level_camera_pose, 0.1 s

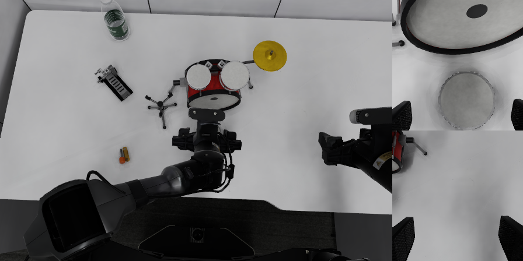R 291 590 150, -7 82 57, 99 2 10, 76. L 27 781 207, 2 84 55, 100 2 -6, 88. Camera 864, 0 96 27, 100 0 0
R573648287493582557599502510076 L507695302502584555600502494088

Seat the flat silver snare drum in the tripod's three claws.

R573648287493582557599502510075 L507698300503586551600501493089
